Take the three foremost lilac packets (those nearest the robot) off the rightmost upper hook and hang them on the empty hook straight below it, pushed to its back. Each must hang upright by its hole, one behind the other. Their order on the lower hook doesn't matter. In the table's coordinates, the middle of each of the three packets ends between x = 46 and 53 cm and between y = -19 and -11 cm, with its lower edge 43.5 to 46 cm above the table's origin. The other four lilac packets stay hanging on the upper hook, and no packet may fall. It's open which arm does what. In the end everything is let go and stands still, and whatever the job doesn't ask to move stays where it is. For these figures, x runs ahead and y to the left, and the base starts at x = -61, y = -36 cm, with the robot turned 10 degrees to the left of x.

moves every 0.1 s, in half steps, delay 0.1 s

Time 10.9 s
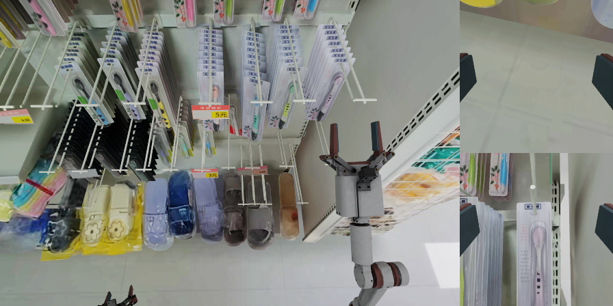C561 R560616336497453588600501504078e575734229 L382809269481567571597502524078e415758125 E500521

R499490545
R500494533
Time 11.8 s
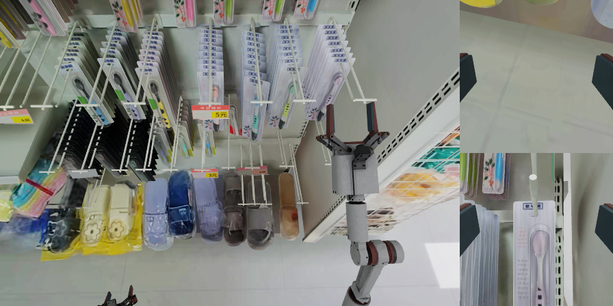C561 R560614346497453588600500504078e576729235 L382809269481567571597502524078e415758125 E500521

R498498541502502499500
R497498561
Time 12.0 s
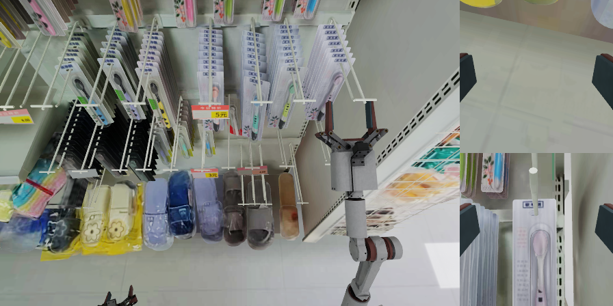C561 R559614349497452588600500504078e576728236 L382809269481567571597502524078e415758125 E500521

R495500575
R495496583500502500500
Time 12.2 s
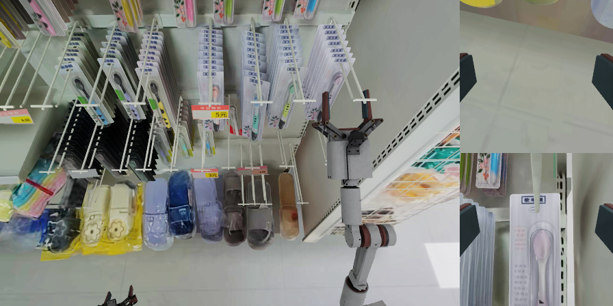C561 R559614356497452588600500503078e576726239 L382809269481567571597502524078e415758125 E500521

R498496574
R498498564
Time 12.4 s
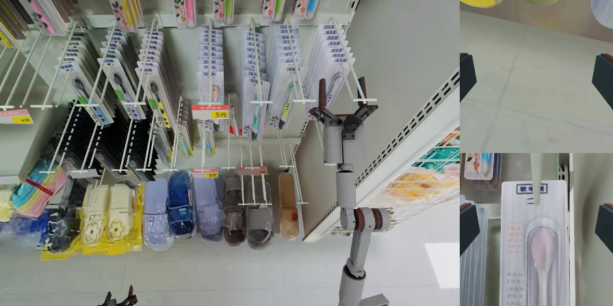C561 R559614365498452588600500502078e576722242 L382809269481567571597502524078e415758125 E500521

R498498555
R500500549
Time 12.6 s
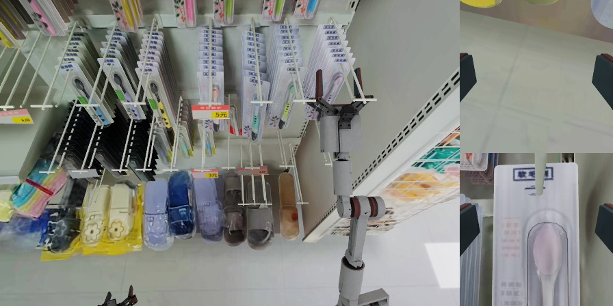C561 R558614371498452588600500502078e576719245 L382809269481567571597502524078e415758125 E500521

R500498533
R499500518
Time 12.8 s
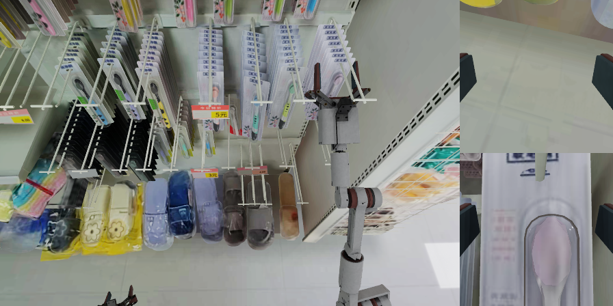C561 R558614376498452588600500502078e576717247 L382809269481567571597502524078e415758125 E500521

R500500508
hold
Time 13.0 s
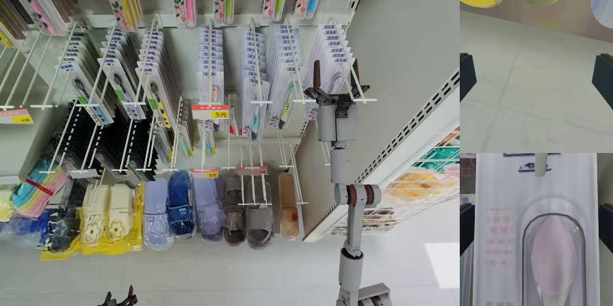C561 R558614378498452588600500502078e576716247 L382809269481567571597502524078e415758125 E500521

R500498500498500500460
R500498500500500500460
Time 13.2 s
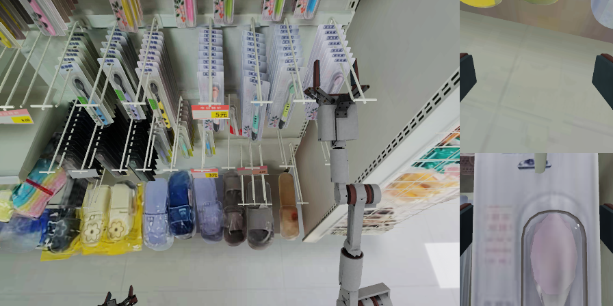C561 R558614378498452588600500502073e576716248 L382809269481567571597502524078e415758125 E500521

R500500500500500500460
R500502500498500500460
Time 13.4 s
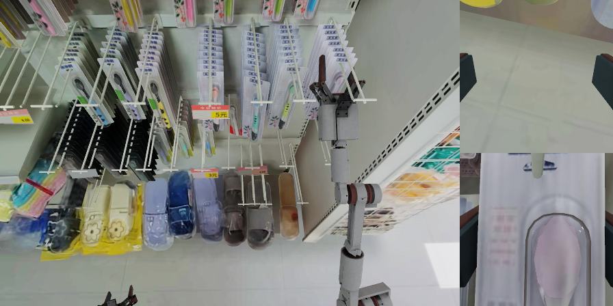C561 R558613378498452588600500502056e576715248 L382809269481567571597502524078e415758125 E500521

R500498500500500500460
R500500500500500500460
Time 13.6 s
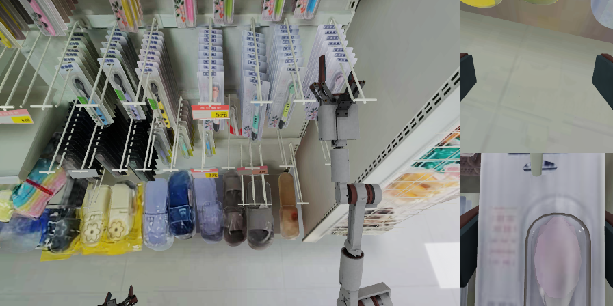C561 R559614378498452588600500502055e576715248 L382809269481567571597502524078e415758125 E500521

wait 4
R500498492
R500498484
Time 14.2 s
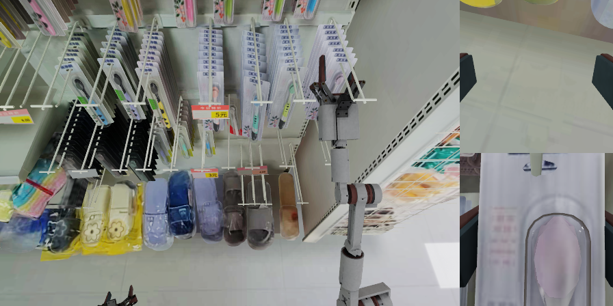C561 R559613378498452588600500502055e576716248 L382809269481567571597502524078e415758125 E500521

R500500461
R500500444498500500490
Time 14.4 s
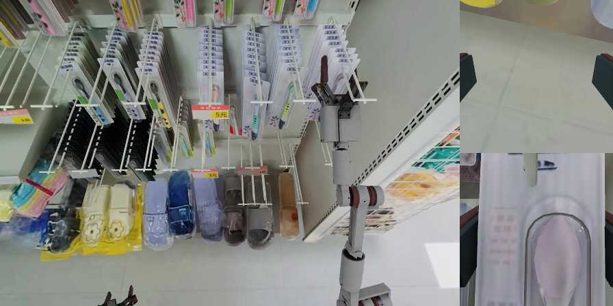C561 R559612375499452588600500502055e576717247 L382809269481567571597502524078e415758125 E500521

R500500434
R502498428
